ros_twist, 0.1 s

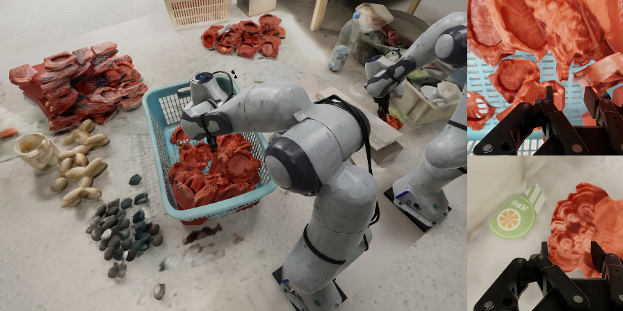R 354 -581 20, -48 -26 -84, -49 87 1, 54. L 569 342 178, -1 -1 -100, -96 29 1, 42. Camera -19 605 1035, 48 -30 -82, -53 -85 0

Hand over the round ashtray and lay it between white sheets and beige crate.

right_twist: {linear: {x: 0.002, y: 0.000, z: 0.003}, angular: {x: -0.04, y: 0.02, z: 0.02}}
right_gripper: {position: 0.015}
left_twist: {linear: {x: -0.003, y: 0.003, z: 0.002}, angular: {x: 0.00, y: 0.00, z: 0.00}}
left_gripper: {position: 0.043}
